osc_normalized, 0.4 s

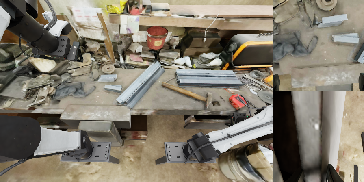R 171 -541 -80, 36 3 -93, -93 3 -36, 26. L 282 270 296, 44 -2 -90, -9 -100 -3, 96. Camera -62 3 561, 58 1 -81, 1 -100 0

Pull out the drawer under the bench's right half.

[-0.343, 0.018, -0.002, 0.009, 0.010, 0.006, 0.76, 0.250, -0.130, -0.249, 0.102, 0.113, -0.641, -0.70]
